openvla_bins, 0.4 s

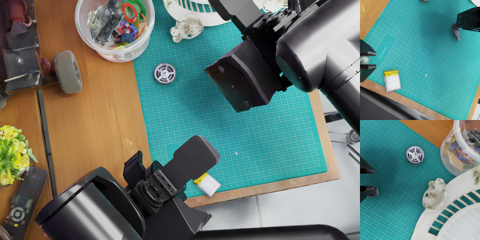R 81 -79 995, -37 12 92, 70 -61 36, 15. L -11 99 950, 28 -12 95, 64 76 -9, 12. Camera 1010, 0 -23 -97

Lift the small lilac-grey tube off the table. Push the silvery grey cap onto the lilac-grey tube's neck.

130 124 145 146 151 90 89 128 128 128 128 128 128 0
